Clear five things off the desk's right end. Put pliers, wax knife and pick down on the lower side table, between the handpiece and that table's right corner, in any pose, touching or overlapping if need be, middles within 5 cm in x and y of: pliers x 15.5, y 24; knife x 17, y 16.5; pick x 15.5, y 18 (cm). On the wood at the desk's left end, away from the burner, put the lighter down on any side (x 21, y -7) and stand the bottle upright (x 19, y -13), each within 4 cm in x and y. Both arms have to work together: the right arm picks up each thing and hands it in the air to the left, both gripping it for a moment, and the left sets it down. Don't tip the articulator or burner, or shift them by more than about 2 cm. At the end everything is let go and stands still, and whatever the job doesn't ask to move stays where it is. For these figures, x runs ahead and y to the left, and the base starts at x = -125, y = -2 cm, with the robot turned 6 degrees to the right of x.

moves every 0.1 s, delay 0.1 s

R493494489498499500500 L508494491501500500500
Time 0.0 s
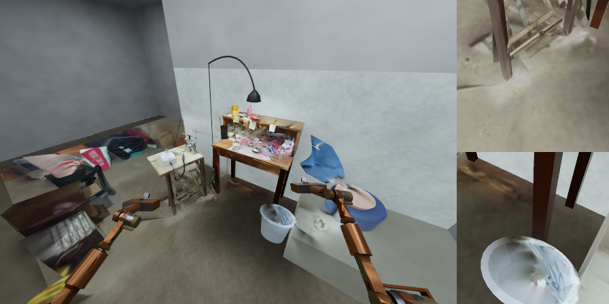C531 R608664424500559581600498501084e613645284 L379679404497559580600502502084e379649261 E500532

R486491477496499500500 L516486482503501500500
R477484465494498500500 L525480471504501500500
R470480455492497500500 L531476463505501500500e507502460
R469476453493497501500 L533475460506502500500e503499458
R470477453493496501500 L531475459506502501500
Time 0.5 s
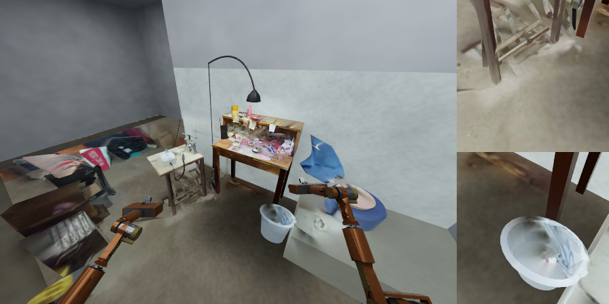C531 R596653408496565576600498506084e610647280 L392670391499554584600501501084e385650248 E500532

R470477454492496500500 L533475460505501500500
R470478454492497500500 L534476460505501499500e507494460
R469476454493497500500 L533475460506501499500e500492461
R469476455493497500500 L531475460505502501500
R475481464494498500500 L526480467504501500500
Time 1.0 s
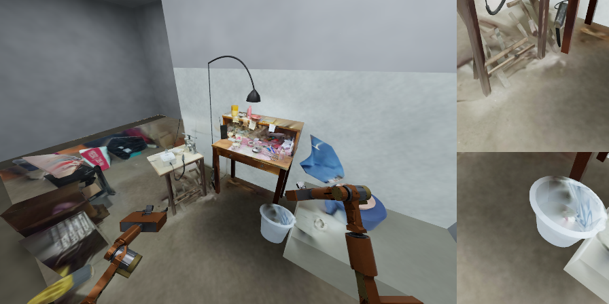C531 R580641382492575566599499514084e603648278 L409657370500545589600500500084e390648226 E500532

R482486473495498501500e496497512 L520485475503501500500
R491494486497499501500e503498508 L511492487e489497492
R499500498 L503498497e482500502
hold
R501502500
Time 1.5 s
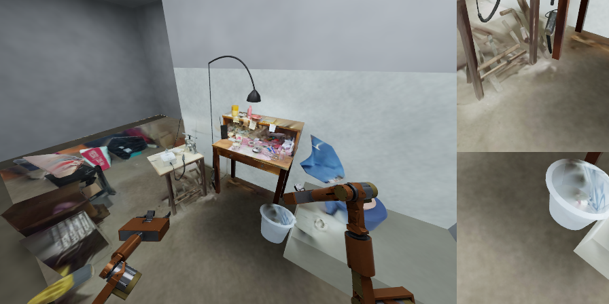C531 R573635372489578561599500517084e600647282 L416652361501542591600499499084e393645217 E500532

R501502500
R501502500
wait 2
B505501500
B510501499
B515502498
B518503497
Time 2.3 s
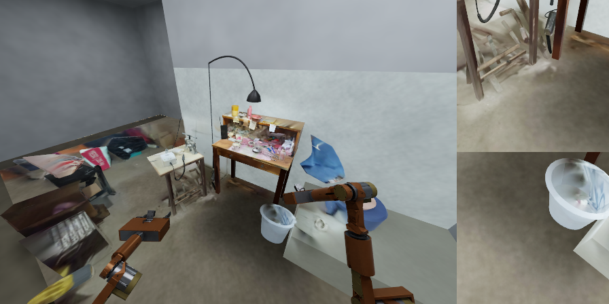C531 R575638370491578561599500515084e601649280 L419654363503542591600499497084e392647219 E500532

B519503497
B519503497
B519503497
B519503497
B519504496
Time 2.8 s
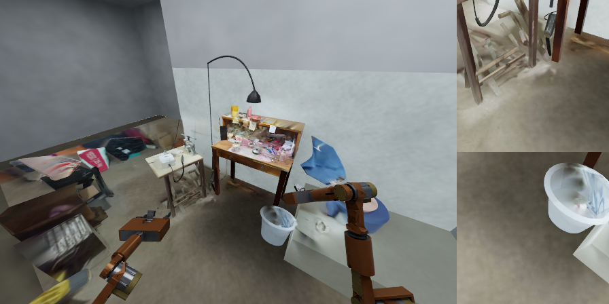C531 R573636373490578561599500516084e599647283 L416652364502542591600499498084e392646220 E500532

B519504496
B519504496
B519503497
B519503497
B519503497
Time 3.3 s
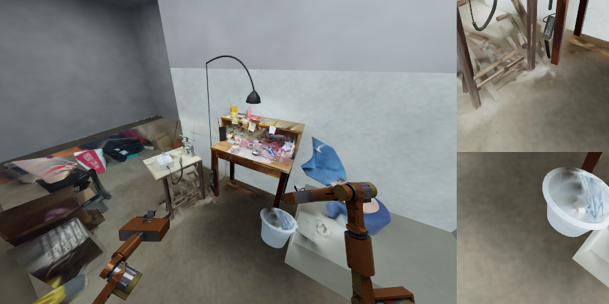C532 R574634371490578561599500516084e600645280 L417650362502542591600499498084e392643218 E500532

B519503496
B519503496
B519503496
B518503497
B518504497
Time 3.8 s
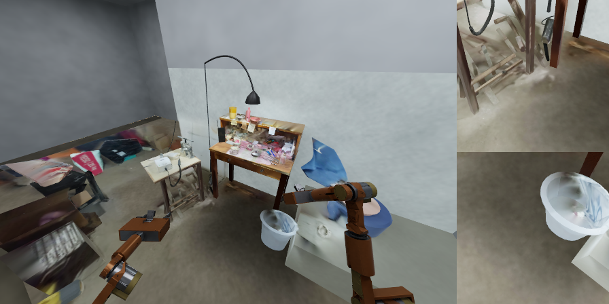C531 R575636374489578561599500517084e602647284 L419652363501542591600499499084e395646219 E500532

B518504496
B519504496
B519503496
B519503497
B519503497
